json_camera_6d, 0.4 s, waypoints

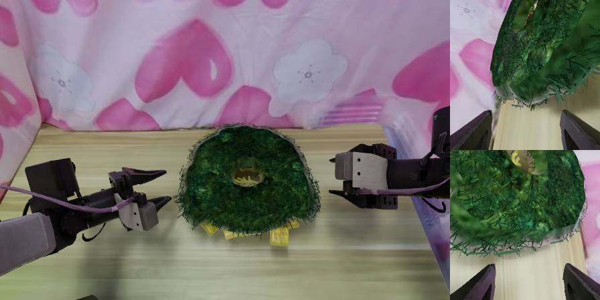R 211 49 477, -61 6 79, 8 -99 14, 52. L -129 75 519, 81 -24 53, 12 96 25, 52. Camera 578, -4 -54 -84
{"right": {"position": [0.211, 0.049, 0.477], "rotation": [-0.790, -0.144, -0.596, 0.077, -0.988, 0.137], "gripper": 0.052}, "left": {"position": [-0.129, 0.075, 0.519], "rotation": [0.568, 0.140, -0.811, 0.123, 0.960, 0.252], "gripper": 0.052}}

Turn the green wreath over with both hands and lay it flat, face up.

{"right": {"position": [0.216, 0.059, 0.512], "rotation": [-0.729, 0.205, -0.653, 0.037, -0.941, -0.337], "gripper": 0.052}, "left": {"position": [-0.116, 0.078, 0.529], "rotation": [0.496, 0.417, -0.762, 0.051, 0.862, 0.505], "gripper": 0.052}}
